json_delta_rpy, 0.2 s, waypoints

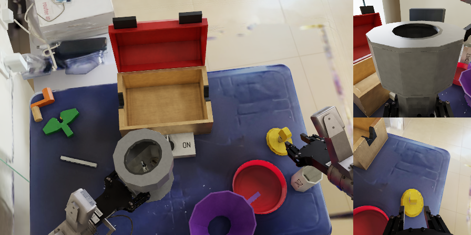R 397 -302 95, 66 23 -71, 33 -94 0, 35. L 357 62 130, 57 -81 -16, -82 -57 1, 54. Camera 153 12 988, 36 -5 -93, -14 -99 0

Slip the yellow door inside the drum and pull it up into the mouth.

{"right": {"position": {"x": 10.6, "y": 4.2, "z": -10.0}, "rotation": {"roll": 0.0, "pitch": 0.0, "yaw": 0.1}, "grip": 0.51}, "left": {"position": {"x": 0.0, "y": -0.1, "z": 0.1}, "rotation": {"roll": 0.0, "pitch": 0.0, "yaw": 0.1}, "grip": 0.55}}
